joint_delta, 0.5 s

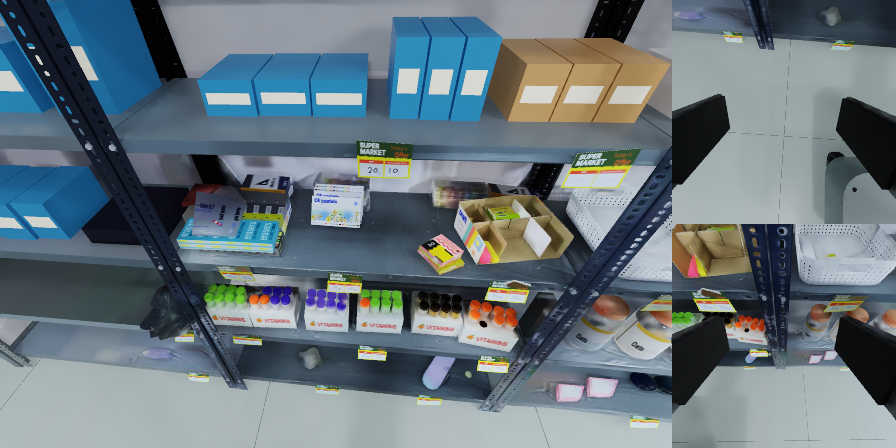R joints 126 -77 -39 -117 38 89 -33, 556 -615 153, 79 -5 -61, -6 -100 1, 88. L joints -87 -89 102 -101 14 45 -17, 418 406 -278, 43 0 -90, -1 -100 -1, 88. Base. Camera 260 2 679, 74 4 -67, 3 -100 -2

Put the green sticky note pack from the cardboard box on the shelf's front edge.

B520513520
